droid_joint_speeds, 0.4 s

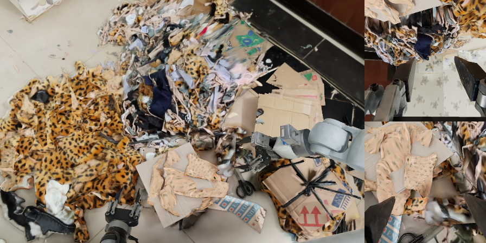R joints -30 22 -43 101 39 -10 -29, 357 -151 202, 19 66 -72, 93 -36 -8, 85. L joints 59 -15 50 -122 134 19 43, 309 201 235, 80 -28 -53, 33 94 0, 47. Camera 119 82 1181, 37 -8 -93, -20 -98 0

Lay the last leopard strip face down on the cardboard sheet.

[0.00, 0.00, 0.00, 0.00, 0.00, 0.00, 0.00, 0.15, -0.01, 0.07, -0.01, -0.04, -0.03, 0.01, -0.03, 0.53]
